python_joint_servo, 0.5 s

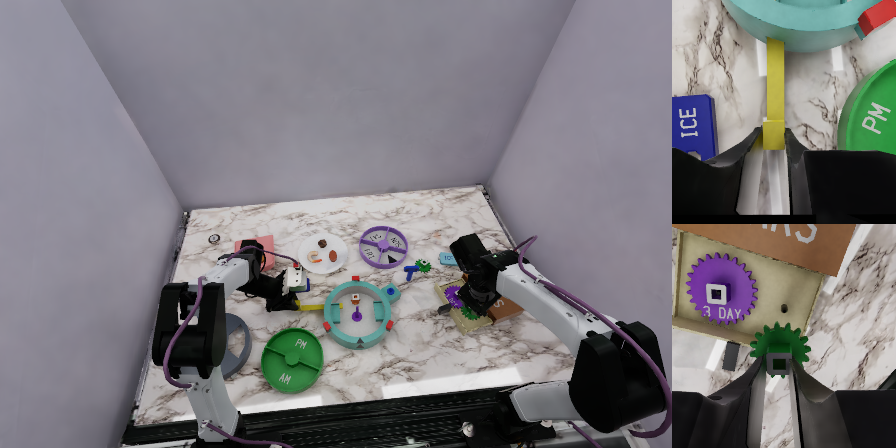R joints 10 79 56 -56 26 68, 252 -301 100, 22 -40 -89, -86 -50 1, 18. L joints -6 109 69 -44 51 84, 333 162 48, -4 -77 -64, -100 5 0, 15. Camera -100 73 882, 65 -4 -76, -9 -100 -2
right.servo_j([0.173, 1.383, 0.970, -0.983, 0.456, 1.184])
right.gripper.move(0.018)
left.servo_j([-0.113, 1.910, 1.198, -0.770, 0.889, 1.469])
left.gripper.move(0.015)

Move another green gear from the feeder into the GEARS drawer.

right.servo_j([0.094, 1.391, 0.834, -0.780, 0.459, 1.116])
right.gripper.move(0.006)
left.gripper.move(0.001)
